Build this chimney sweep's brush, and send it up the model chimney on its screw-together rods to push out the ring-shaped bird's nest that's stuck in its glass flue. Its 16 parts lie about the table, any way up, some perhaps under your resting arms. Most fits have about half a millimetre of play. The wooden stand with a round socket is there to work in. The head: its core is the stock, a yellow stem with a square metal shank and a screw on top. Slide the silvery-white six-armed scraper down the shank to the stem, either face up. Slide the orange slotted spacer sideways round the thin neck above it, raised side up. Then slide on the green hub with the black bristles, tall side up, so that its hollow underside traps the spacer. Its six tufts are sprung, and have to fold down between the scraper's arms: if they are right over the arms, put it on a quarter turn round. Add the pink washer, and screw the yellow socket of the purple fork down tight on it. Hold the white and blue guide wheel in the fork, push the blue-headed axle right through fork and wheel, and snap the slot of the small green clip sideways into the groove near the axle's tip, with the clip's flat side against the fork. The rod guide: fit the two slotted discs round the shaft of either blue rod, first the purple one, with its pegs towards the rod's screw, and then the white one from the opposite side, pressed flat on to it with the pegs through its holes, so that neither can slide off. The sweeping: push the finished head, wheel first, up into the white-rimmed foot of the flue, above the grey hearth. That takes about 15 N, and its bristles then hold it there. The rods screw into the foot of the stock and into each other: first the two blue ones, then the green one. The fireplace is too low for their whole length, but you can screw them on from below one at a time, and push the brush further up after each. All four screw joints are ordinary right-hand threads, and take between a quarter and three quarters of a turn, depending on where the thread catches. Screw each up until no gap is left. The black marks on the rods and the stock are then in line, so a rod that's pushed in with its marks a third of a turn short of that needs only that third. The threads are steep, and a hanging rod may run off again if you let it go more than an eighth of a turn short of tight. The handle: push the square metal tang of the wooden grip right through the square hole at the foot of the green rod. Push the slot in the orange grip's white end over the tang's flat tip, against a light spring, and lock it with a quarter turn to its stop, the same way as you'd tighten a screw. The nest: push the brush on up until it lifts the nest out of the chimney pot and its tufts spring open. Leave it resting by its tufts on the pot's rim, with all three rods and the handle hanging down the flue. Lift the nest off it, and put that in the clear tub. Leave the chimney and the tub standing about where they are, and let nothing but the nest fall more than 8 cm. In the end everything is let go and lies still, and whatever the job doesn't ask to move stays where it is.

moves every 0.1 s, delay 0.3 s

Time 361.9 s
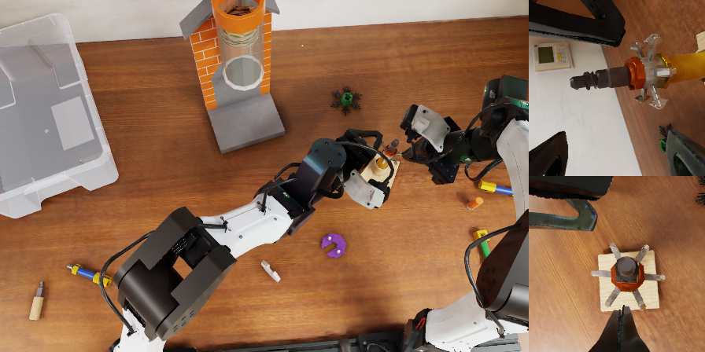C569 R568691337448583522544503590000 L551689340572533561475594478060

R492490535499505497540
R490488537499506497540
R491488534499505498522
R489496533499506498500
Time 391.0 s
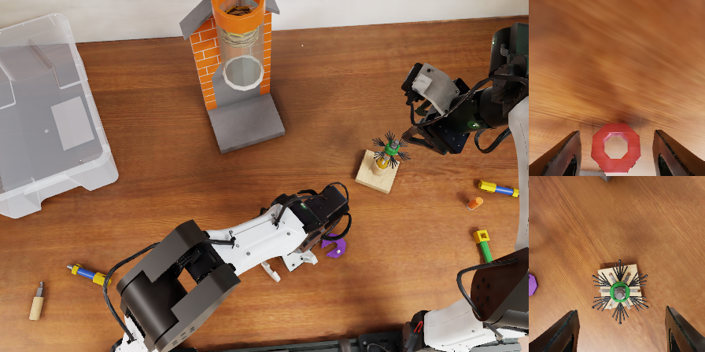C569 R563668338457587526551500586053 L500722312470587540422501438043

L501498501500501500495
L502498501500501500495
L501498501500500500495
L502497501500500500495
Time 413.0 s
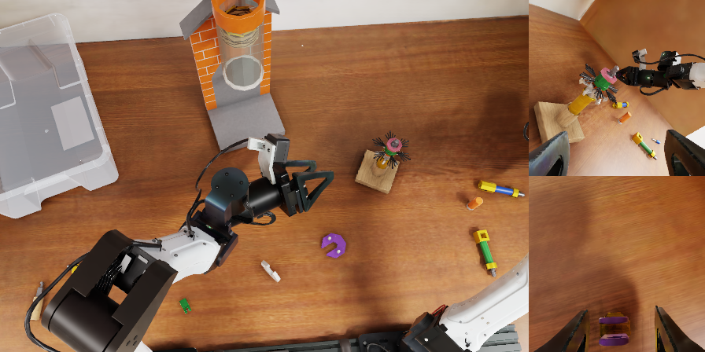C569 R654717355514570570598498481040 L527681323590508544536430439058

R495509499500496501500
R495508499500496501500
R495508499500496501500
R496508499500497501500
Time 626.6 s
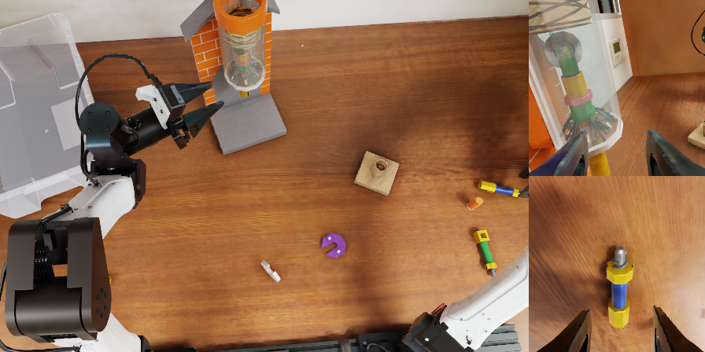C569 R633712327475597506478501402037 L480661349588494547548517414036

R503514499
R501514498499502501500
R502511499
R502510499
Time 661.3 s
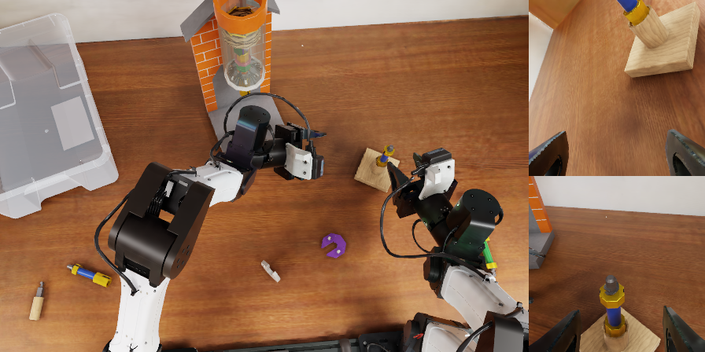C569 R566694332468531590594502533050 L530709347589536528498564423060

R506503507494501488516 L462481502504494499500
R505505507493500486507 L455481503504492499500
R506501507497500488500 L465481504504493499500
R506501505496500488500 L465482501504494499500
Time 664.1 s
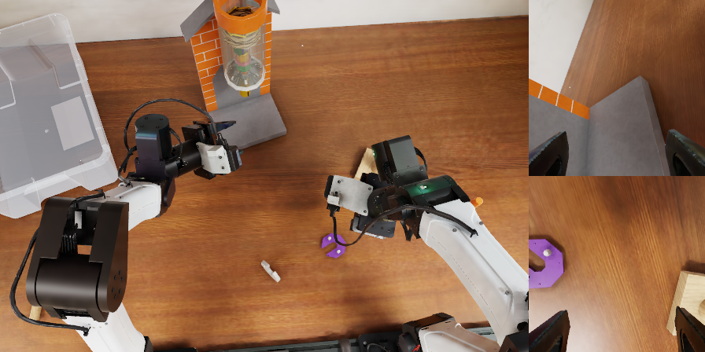C569 R544704311482596522515481597065 L486701349577534554521566428060

R492502488496474488500 L496496497
R492502488496474488500 L496496498
R493502488496474489500 L496496498
R494504488496474489500 L497495498
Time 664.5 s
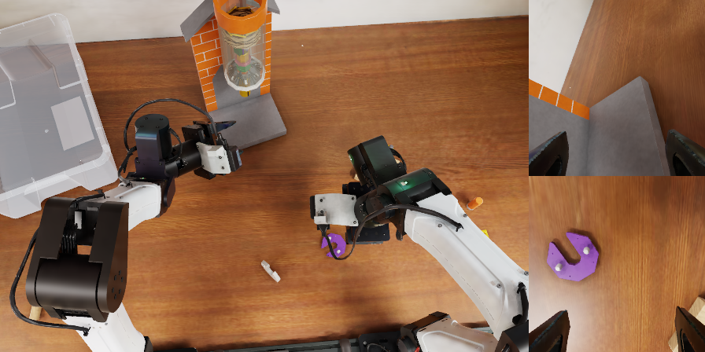C569 R540704306486598513492486599065 L486701349577535554521566428060

R495505488496475489500 L498496498
R497512491496479491500 L498496498
R499516495497483492500 L498497498
R501519496498487493500 L498496498
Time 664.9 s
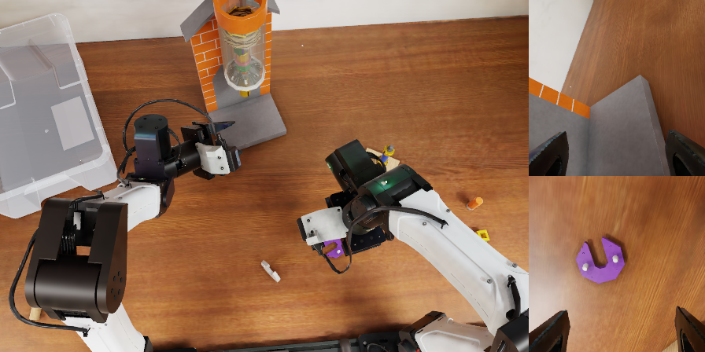C569 R536703301492600505465492593065 L486701349577534554521566428060

R503517496498490494500 L498496499
R505518497498494495500 L498497500
R507520495497496495500 L498498500
R507522494497497495500 L498498500
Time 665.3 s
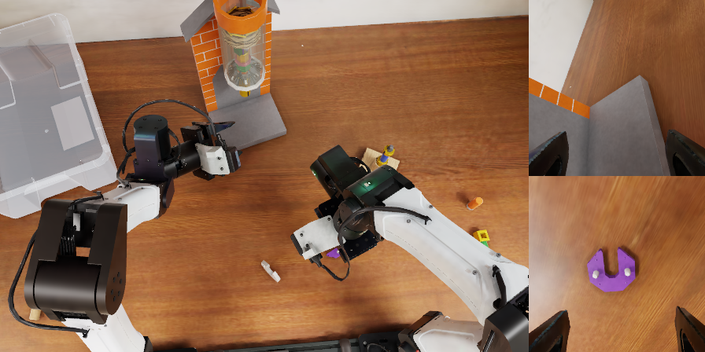C569 R534705299496600502451496587065 L486700349577534554521566428060

R507521494497497495500 L499498499
R507521494497497495500 L499498499
R507520494497497495500 L499498499
R508517494497498495500 L499498500
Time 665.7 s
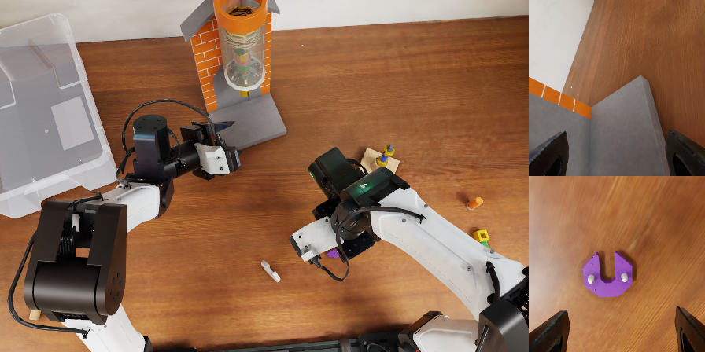C569 R533708299496600503449496586065 L486700349577534554521567428060

R508515494497498495500 L499498500
R507513495498498495500
R507513495498498495500
R507513494497498495500
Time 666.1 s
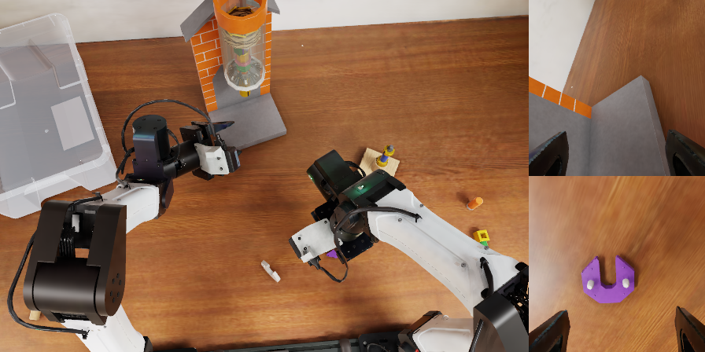C569 R533710299496600502448496585065 L486700349577534555521567429060

R508513494497498495500
R507513494497498496500
R507512494497498496500
R508512494497498495500
R508512495498498495500
R508512495498498495500
R508512495497498495500
R507512494497498496500
R507521494497498496500
R507528494498498496500
R509527492497498495500
R510525491496498494500
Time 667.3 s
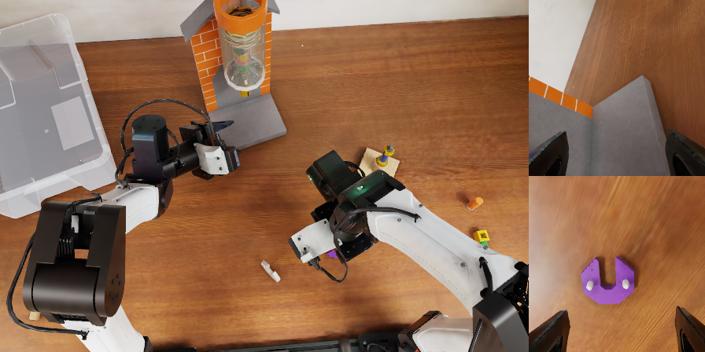C569 R533710299496600503448496585065 L485700349576534555521567429060

R508524493497498495500
R508524493497498495500
R509523491496498495500
R509519492497498495500
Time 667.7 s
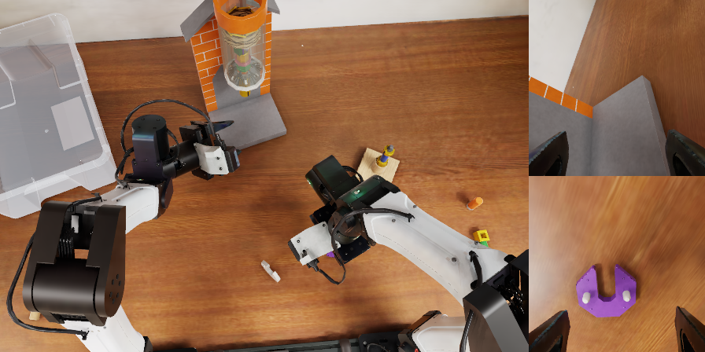C569 R533715299496600503448495585065 L485700349576534555521567429060

R509519492497498495500
R508520493497498495500
R508521492497498495500
R509519492497498495500
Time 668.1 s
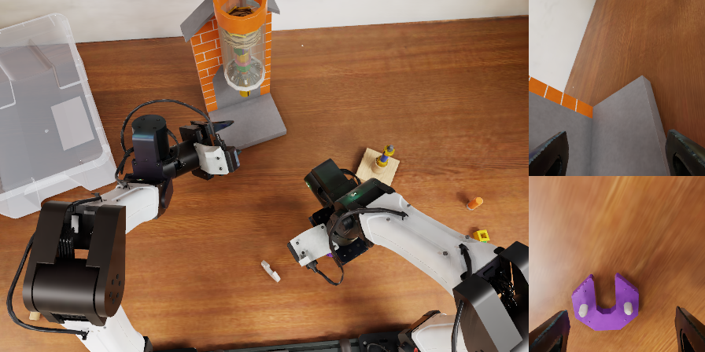C569 R533718299496600503448496585065 L485700349576534555521567429060

R509515491497498495500
R509513492497498495500
R509512492497498496500
R509512493497499496500
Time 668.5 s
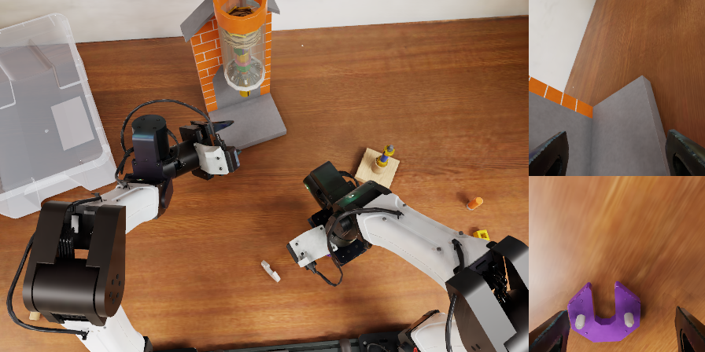C569 R533721299496600503448496585065 L485700349576534555521567429060

R509512493497499495500
R509512493497499496500
R509512493498499496500
R509512493498499496500
R509512493497499495500
R508511494497499496500
R508511494498499496500
R508510494498499496500
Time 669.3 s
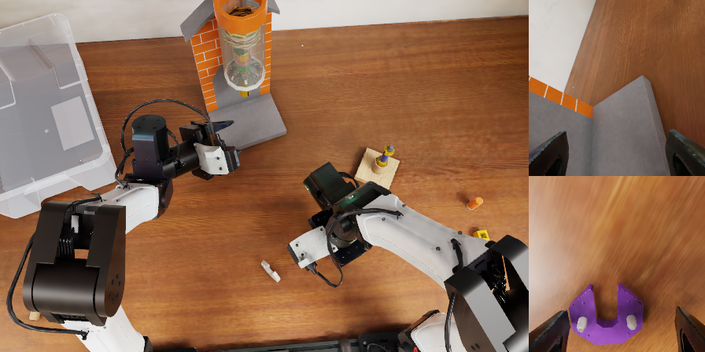C569 R533721299497600502448496585065 L485700349576534555521567429060

R508510494498499496500
R508510494498499496500
R508510494498499496500
R508510494498499496500
R507509494498499496500
R505507496498499497500
R503504498
R501502499
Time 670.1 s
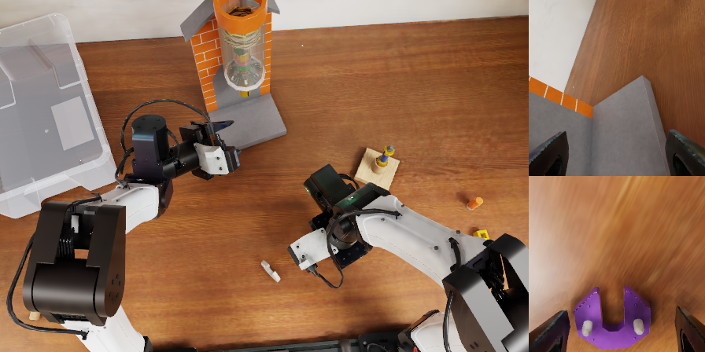C569 R534723298498600501448498585065 L485700349576534555521567429060

R501502499
R501502499
hold
R501502499
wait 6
R501501499500499499473
R501500499500500499473
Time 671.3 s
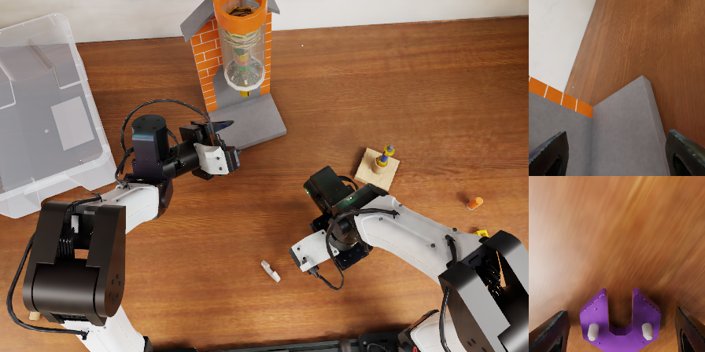C569 R535724297499600500447500585065 L485700349576534555521567429060

R500500502501500500488
R499500502501500500492
R499500502501500500492
R499500502501500500492
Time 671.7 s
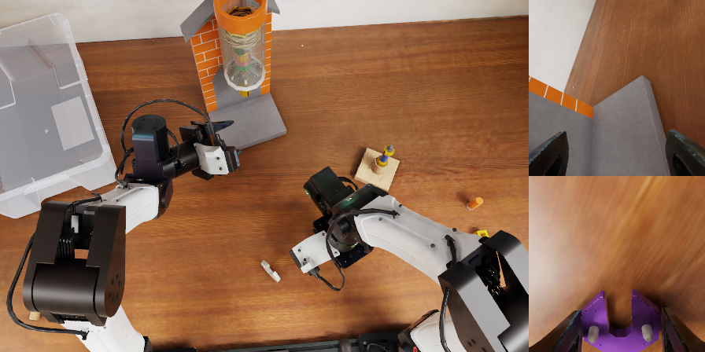C569 R535724297500600499447501585047 L485700349576534555521567429060

R499500502
R499500502
R499500502
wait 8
R500487503
R501474503500501500490
R509462517502508500490
R513452535506515502490
R520456544508520502490
R525464542508522501490
R522473531506519500490
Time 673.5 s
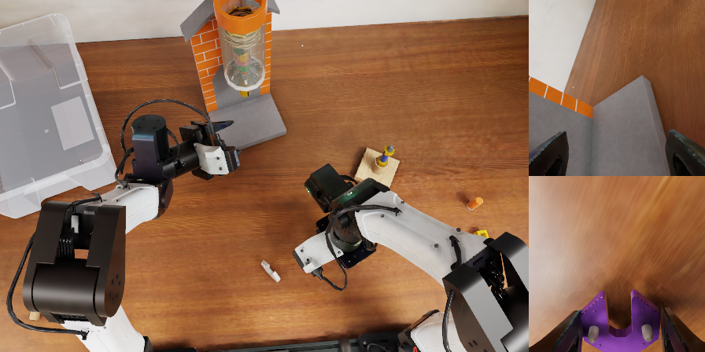C569 R538719297504600495449507586047 L485700349577534555521567429060

R525476528504519500490
R529476527503521499490
R528479526503520499490
R530479524504520499490
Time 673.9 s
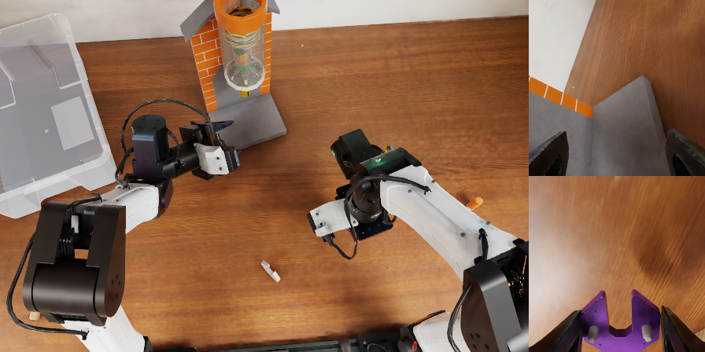C569 R545711308504600499465502594047 L485700349577534555521567429060

R533478522503521499490
R532478521503520499490
R533479523503518499490
R534479524503516499490
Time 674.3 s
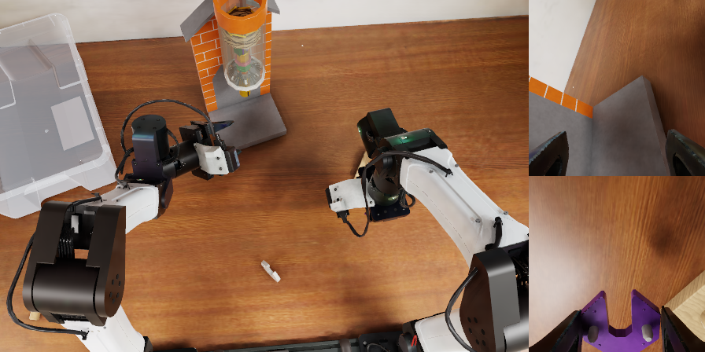C569 R555707314506600499483502599047 L485700349577534555521567429060

R536479525503516499490
R530483532503507502490
R523488537502499504490
R517491537502494505490
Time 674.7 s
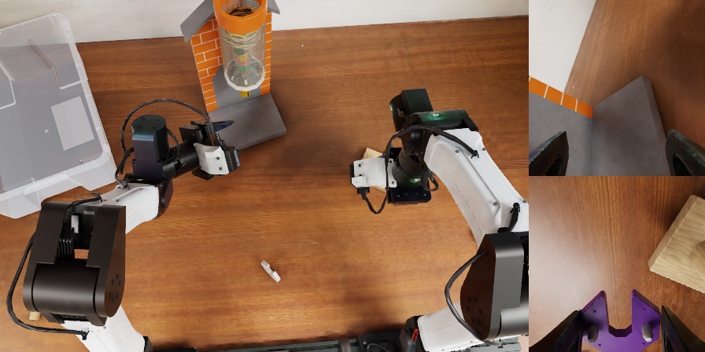C569 R565703321508600498500502600047 L485700349577534555521567429060

R509491524502494504490
R504492520502494505490
R502493521503494506490
R503495522503494506490
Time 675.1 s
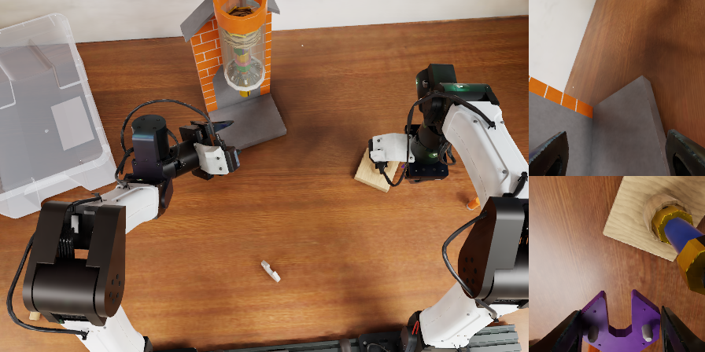C569 R573702332508600498502501600047 L485700349577534555521567429060

R503496519502495506490
R502493515503497505490
R498493511503498505490
R495493508503500504490
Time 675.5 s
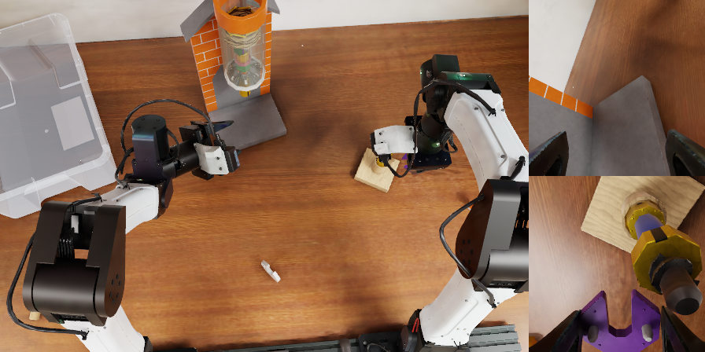C569 R575703337505600498494502600047 L485700349577534555521567429060

R493494507503501504490
R491495507503501504490
R490496506503501504490
R490497505502501504490
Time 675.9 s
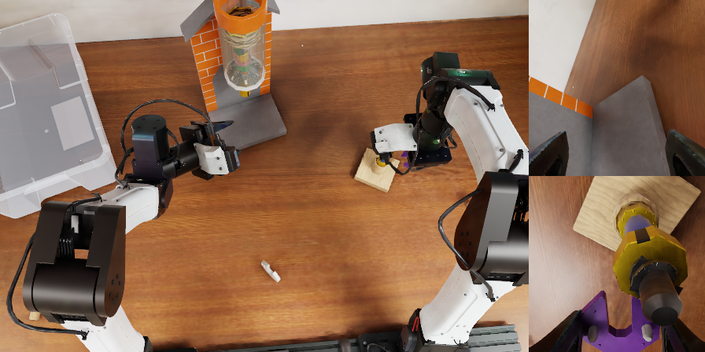C569 R575704338504600498491502600047 L485700349577534555521567429060

R491497503501502504490
R493496502501502504490
R494495502501502503490
R494495502501502503490
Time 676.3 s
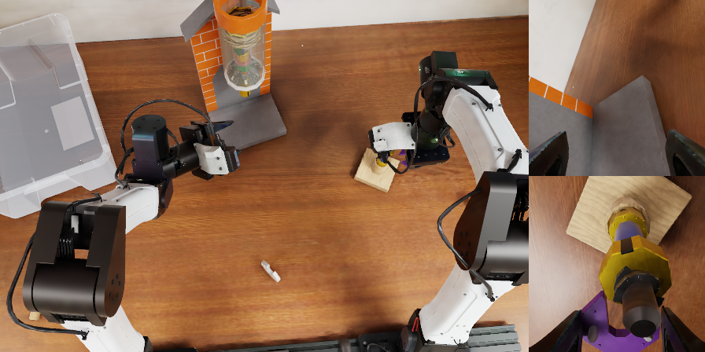C569 R573705340504600499490501600047 L485700349577534555521567429060

R494495502501502503490
R494495502501502503490
R495495502501502503490
R495495502502502503490
R496495502502502503490
R496495502501503503490
R496495502501503503490
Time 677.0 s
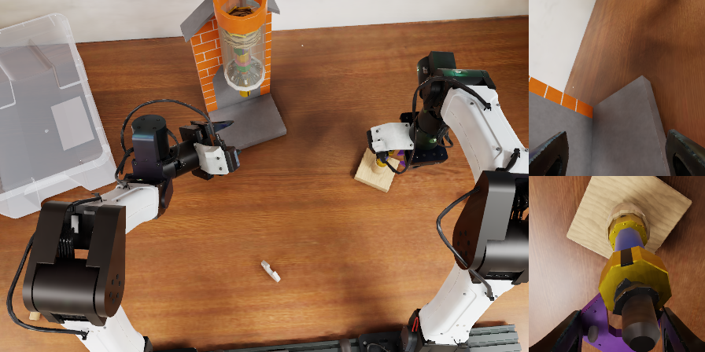C569 R573705340503600499490501599047 L485700349577534555521567429060

R497495502501502502490
R497495502501502502490
R497495502501502502490
R497495502501502502490
R497495502501502502490
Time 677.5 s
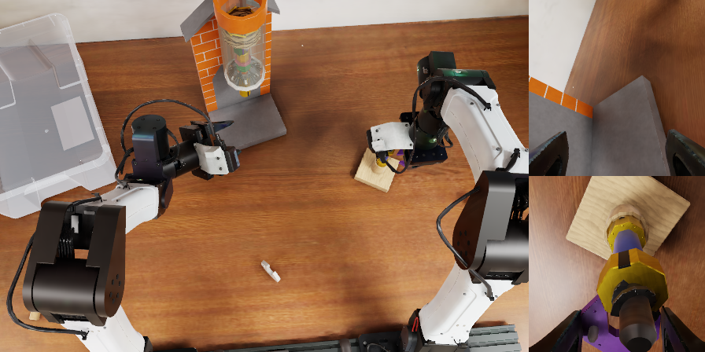C569 R573705340502600499491501600047 L485700349577534555521567429060

R497495502501502502490
R497495502502502502490
R498495503
R499495502
R499495502
R499495502
R500495502
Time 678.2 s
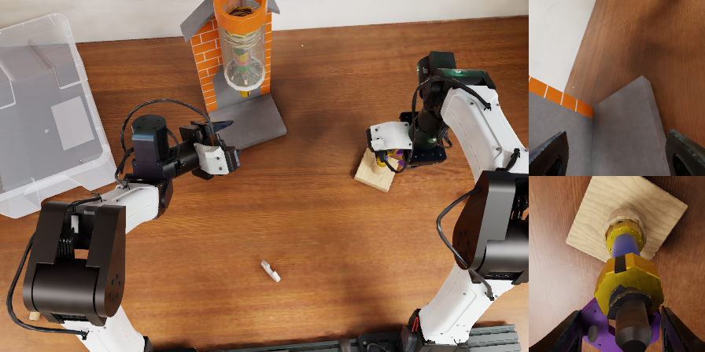C569 R572705340501600500492501600047 L485700349577534555521567429060

R500495502
R500495502
R500495502
R500495502
R500496502
R500496502
R500496501
R500496501
R500496501
R500496501
R500496501
R500496501
R500496501
R500497501
R500497501
R500497500
R500497500
R500497500
R500497500
R500497500
R500497500
R500497500
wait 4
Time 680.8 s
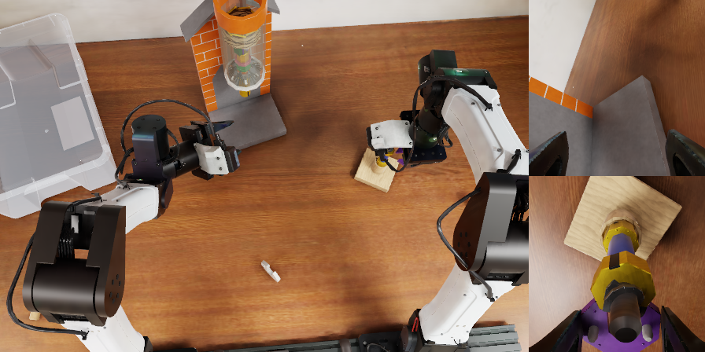C569 R572704340501600501492499600047 L485700349577534555521567429060

R497501500
R494501500
R494501499
R493501499499500499490
R493501499
R494501500
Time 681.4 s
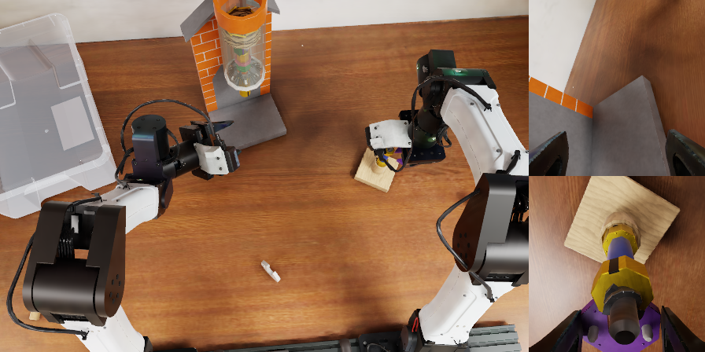C569 R571704340501600501492499600047 L485700349577534555521567429060

R495501500
R494501500499501498490
R495501500
R498501500
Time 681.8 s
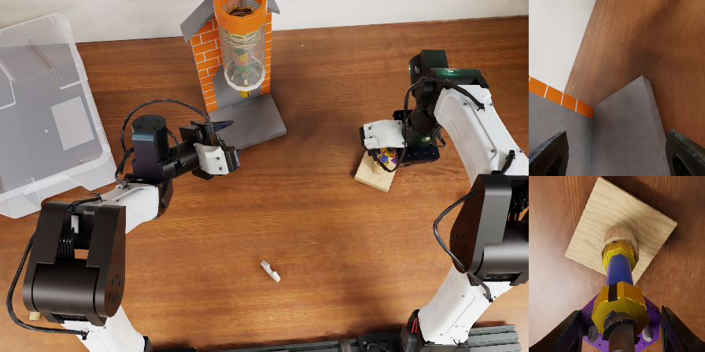C569 R568704340501600501492499600047 L485700349577534555521567429060

R502502500
R503502499
R503503499
R503503499
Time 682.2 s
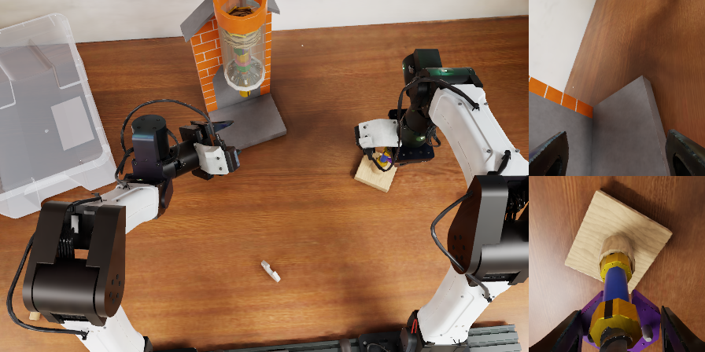C569 R566703341501600501492499600047 L485700349577534555521567429060

R503503499
R503503499
R503503499
R503503499
R503503499
R503503499
R502503500
R502503499
R501503499
R501504499
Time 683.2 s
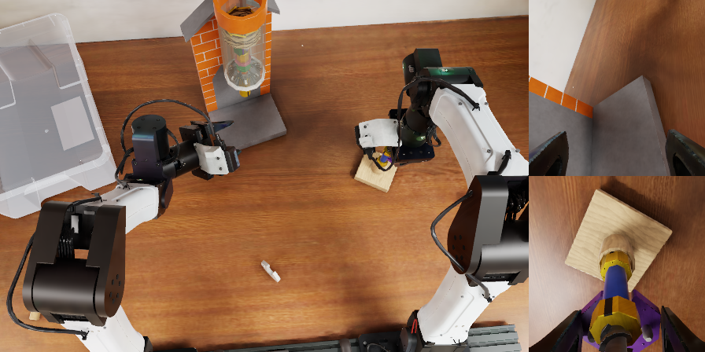C569 R566703341501600501493499600047 L485699349577534555521567429060

R501504499
R500503498
R499503497499499499490
R496503497
R493504497
R491504496
R491504496
R492504496
R494506496
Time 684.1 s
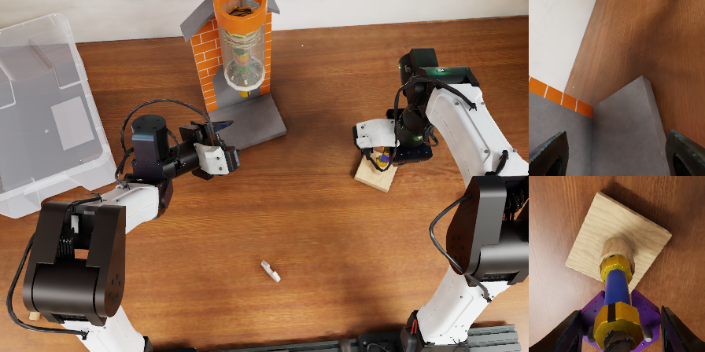C569 R565703341502600501492499600047 L485699349577534555521567429060

R495507496
R494509496
R493511496
R494511496
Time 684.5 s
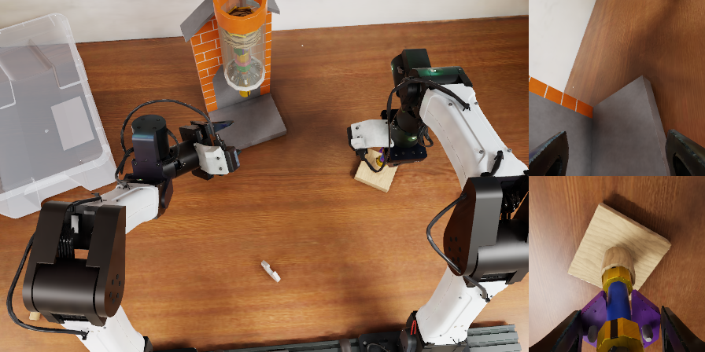C569 R563703340503600501492499600047 L485699349577534555521567429060

R497510496
R499510496
R499510496
R499510496
